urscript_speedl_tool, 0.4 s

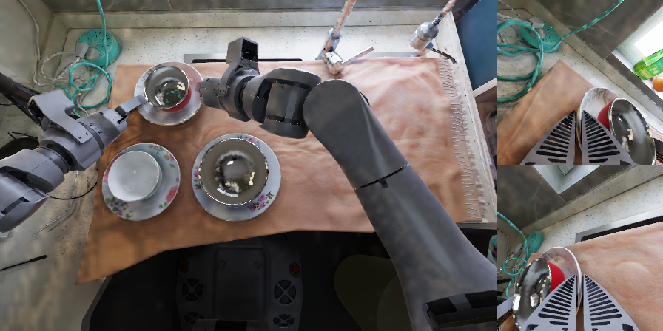R -131 491 325, -54 67 51, 81 57 11, 8. L -294 494 293, 21 58 78, 79 -57 22, 8. Camera 516, -2 97 24, 100 2 0

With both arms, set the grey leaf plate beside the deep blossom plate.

speedl(in_tool([0.002, 0.000, -0.004, 0.00, 0.01, 0.00]), a=5) # right
rq_move(255) # right
speedl(in_tool([0.001, 0.000, -0.003, -0.01, 0.01, 0.00]), a=5) # left
rq_move(255) # left
